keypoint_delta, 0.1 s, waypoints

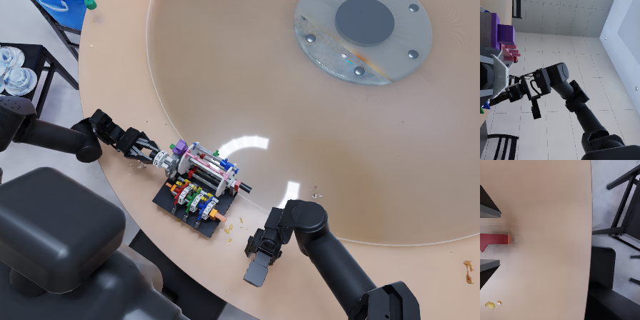R 55 929 -8, -16 93 -32, -90 0 44, 45. L -255 829 279, 83 -26 -50, -52 0 -86, 26. Camera 1010, 0 95 30, 100 0 0

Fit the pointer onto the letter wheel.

R500500500496500502504500498 L501505499513499524486499479
